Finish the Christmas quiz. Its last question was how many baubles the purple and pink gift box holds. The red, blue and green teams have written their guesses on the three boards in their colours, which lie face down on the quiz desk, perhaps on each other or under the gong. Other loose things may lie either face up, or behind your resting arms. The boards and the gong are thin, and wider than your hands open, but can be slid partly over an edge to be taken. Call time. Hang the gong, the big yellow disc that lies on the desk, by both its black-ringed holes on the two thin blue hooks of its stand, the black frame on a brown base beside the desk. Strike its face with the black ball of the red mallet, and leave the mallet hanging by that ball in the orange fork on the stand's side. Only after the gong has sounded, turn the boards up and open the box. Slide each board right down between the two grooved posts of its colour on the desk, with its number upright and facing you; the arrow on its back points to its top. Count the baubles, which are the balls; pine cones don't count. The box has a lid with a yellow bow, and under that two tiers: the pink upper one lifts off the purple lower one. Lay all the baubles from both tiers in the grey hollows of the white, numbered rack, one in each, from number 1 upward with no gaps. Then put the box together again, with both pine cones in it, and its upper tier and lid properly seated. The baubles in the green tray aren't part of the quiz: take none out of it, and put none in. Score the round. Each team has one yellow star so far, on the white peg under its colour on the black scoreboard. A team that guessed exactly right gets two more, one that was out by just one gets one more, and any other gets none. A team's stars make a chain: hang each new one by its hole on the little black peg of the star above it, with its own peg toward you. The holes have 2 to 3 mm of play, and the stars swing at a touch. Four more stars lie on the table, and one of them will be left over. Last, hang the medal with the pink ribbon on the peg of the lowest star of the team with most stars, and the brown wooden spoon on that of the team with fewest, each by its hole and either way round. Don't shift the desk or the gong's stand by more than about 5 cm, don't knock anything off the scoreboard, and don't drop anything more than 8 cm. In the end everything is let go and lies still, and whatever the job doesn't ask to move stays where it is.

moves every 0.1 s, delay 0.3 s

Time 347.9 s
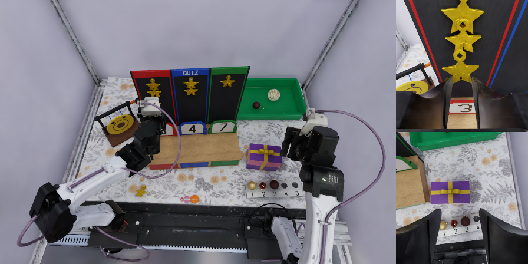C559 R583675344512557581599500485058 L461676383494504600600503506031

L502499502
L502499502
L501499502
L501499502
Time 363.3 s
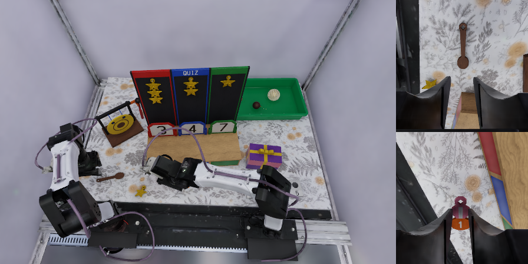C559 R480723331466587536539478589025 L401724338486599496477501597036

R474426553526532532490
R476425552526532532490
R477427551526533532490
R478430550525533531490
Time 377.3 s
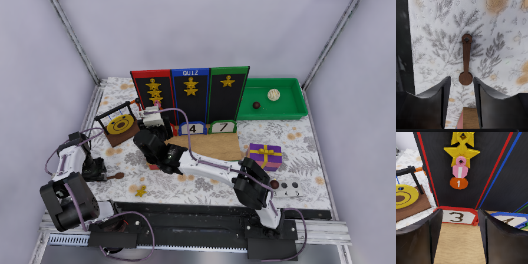C559 R469685374492517598599492510054 L402740337487599494477503597036

R598488483489508504500 L501502502
R593491481489507504500 L501502500
R591497479488506502500 L501502499
R590502478487505501500 L501502499
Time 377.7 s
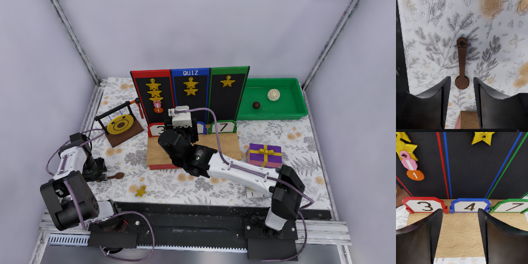C559 R493680369498523597600495503054 L401741338486599496477500597036

R590503477486504501500 L501501499
R590504476485504500500
R590504475485503500500
R587505474485503500500
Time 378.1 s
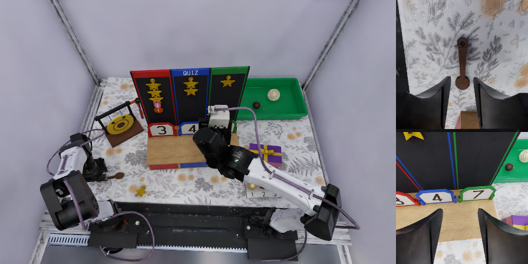C559 R520677362504531595600499496054 L401741338487599496477501597036

R585509472484501498500
R581510472483500498500
R577510472483498498500
R562510474484495498500
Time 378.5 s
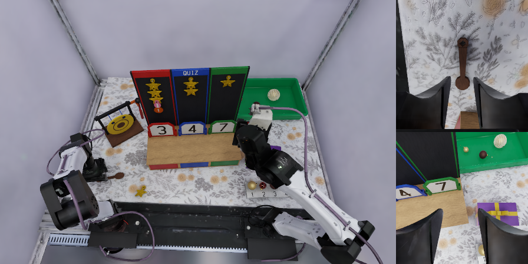C559 R549674356511540591599503487054 L401741338487599496476501597036

R545507477487491499500
R522501483491488501500
R511494488495488502500
R499491493499488502500
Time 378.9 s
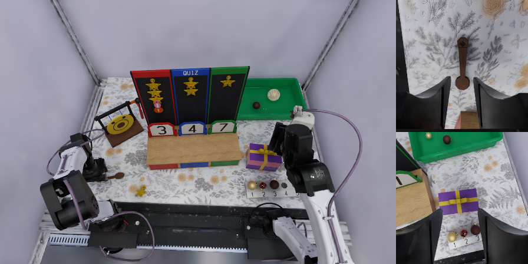C559 R580677347522554581597499475054 L401741338487599496476501597036

R494489496501490501500
R492490498502493501500
R493489498502495501500
R495489499503497501500
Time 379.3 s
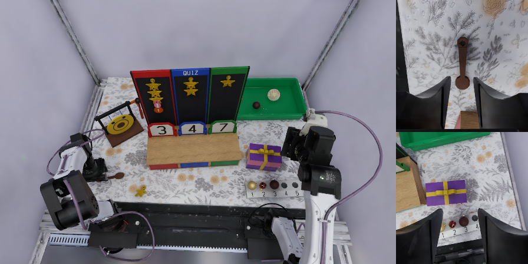C559 R585678344516559579598499481054 L402741338487599496476501597036

R496488499503498501500
R497490499503499500500
R499493499
R499497499
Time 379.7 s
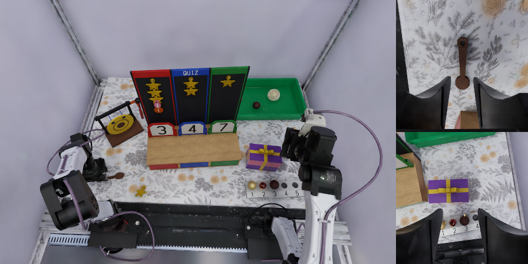C559 R584678344513559580599499484054 L402741338487599496476501597036

hold
L500507500
L500514500500500499500
L501519500
